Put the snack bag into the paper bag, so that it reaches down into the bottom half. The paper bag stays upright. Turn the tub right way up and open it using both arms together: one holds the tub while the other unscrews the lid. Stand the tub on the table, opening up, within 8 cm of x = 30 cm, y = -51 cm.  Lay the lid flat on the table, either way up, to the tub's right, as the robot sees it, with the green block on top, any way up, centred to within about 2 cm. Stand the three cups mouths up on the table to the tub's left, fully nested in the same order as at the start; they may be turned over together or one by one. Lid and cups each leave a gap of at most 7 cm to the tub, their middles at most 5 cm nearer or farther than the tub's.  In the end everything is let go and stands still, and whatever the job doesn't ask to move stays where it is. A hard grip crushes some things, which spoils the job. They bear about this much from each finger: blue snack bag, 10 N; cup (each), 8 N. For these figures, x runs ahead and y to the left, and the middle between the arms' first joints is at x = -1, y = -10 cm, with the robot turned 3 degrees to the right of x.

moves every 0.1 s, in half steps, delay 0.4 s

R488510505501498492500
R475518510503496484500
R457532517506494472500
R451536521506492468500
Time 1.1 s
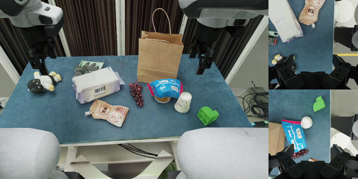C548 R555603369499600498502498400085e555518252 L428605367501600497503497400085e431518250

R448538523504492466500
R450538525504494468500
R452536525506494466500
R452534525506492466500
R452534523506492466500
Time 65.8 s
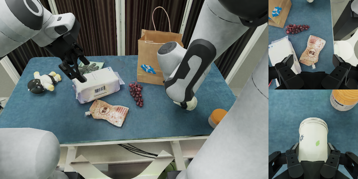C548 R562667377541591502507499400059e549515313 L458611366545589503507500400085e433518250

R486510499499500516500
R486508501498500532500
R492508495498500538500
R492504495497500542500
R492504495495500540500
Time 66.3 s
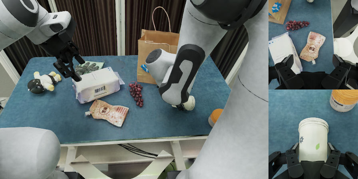C548 R560670378548588503507500400059e544517317 L455610367543590502507500400085e434518251

R488502497495500540500
R490500497495500542500
R492496499497498544500
R492496497497498546500 Le510502497
R492494499499500552500 Le512502497
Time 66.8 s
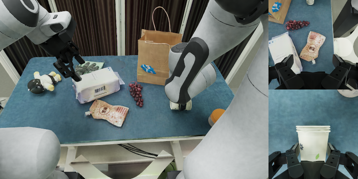C548 R558672378517599501507500400059e551516316 L455610367542591502507499400085e434518251

R492494501498500556500
R490494503498500556500
R491494507500500554500
R498498506500500528500
hold
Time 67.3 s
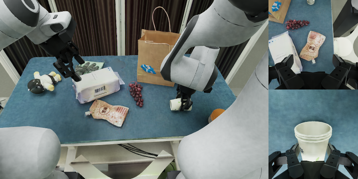C548 R557671377486599497507498400059e555516316 L454610367542591502507499400085e435518251

R492500499
R494500500
R504498500
hold
hold
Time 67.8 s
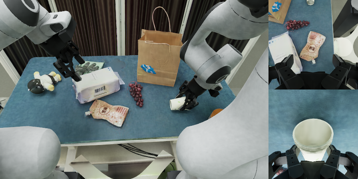C548 R556671377459591497507499400059e559517319 L455610367542591502507499400085e435518251

hold
hold
hold
hold
hold
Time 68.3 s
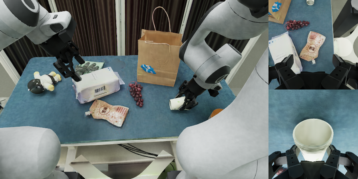C548 R556671377459591497507500400059e559517318 L455610367542591502507499400085e435518251

R500494500501500492500
R500488500501500484500
R500482494502500470500
R505482490502500464500
R511488485503500460500
R513492485502500462500
R517496483502500462500
R517494485503500460500
R519492485503500458500
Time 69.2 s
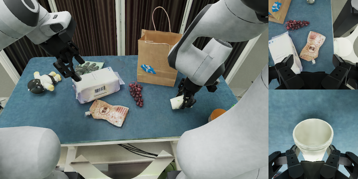C548 R557667377480598498507500400059e556514311 L455610367542591502507499400085e435518251

R521492485505500456500
R523494481505500452500
R523494483505500452500
R523496485505502452500
R517496489505500458500
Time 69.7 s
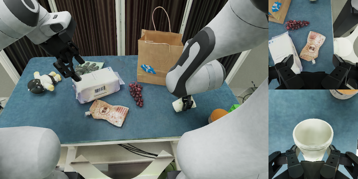C548 R560665373511599500508499400059e556513306 L455610367542591502507499400085e435518251

R513502487502500462500
R515504487502500464500
R517504485502500462500
R515502485504500462500
R515502485502500462500
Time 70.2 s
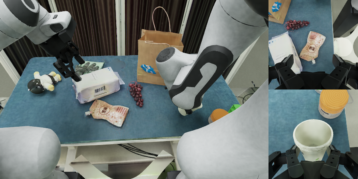C548 R565664368549587503507500400059e553513306 L455610367542591502507499400085e435518251

R515504485502500464500
R513510489502500468500
R507516492502500474500
R504514496501500480500
R502514500501500488500
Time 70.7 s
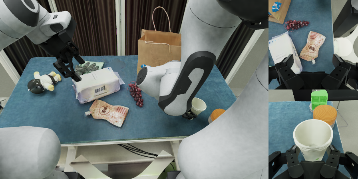C548 R570664364576565505507500400059e548516315 L455610367542591502507499400085e435518251

R500514500500500494500
R500516500498500496500
R500514500498500494500
R498510500
R496506500
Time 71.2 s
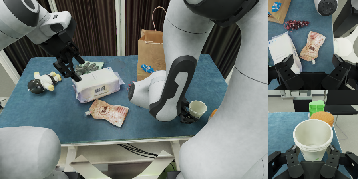C548 R572667362586550506507500400059e542523327 L455610367542591502507499400085e435518251

hold
hold
hold
R498502498500502502526
R500502498500502502526
